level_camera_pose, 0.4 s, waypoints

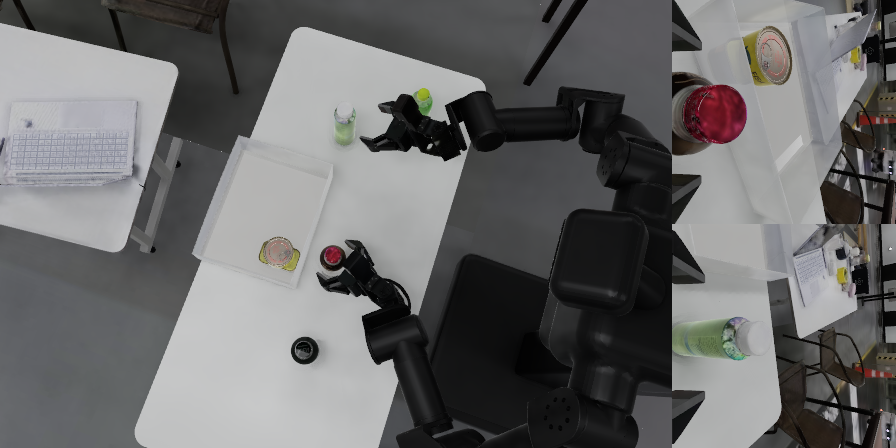R 80 1370 597, -76 50 41, 48 1 88, 88. L -16 1459 282, -66 50 57, 65 0 76, 98. Camera 1540, 0 97 24, 100 0 0
R520842399424550541548501588088 L496865321434550557565500576098

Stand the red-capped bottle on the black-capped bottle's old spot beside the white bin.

L505858313434550556565500576098
